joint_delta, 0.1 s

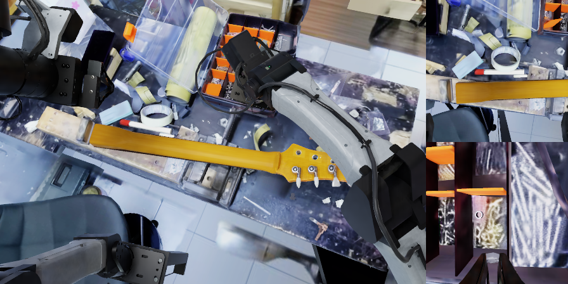R joints 45 148 137 -56 10 50, 438 84 66, 40 14 -91, -9 -98 -19, 10. L joints 12 78 98 -84 7 12, 278 350 314, 45 -2 -89, -2 -100 1, 98. Camera 70 40 721, 32 16 -93, 20 -97 -10

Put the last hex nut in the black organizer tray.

R503513507553526473490 L500500500500500500501
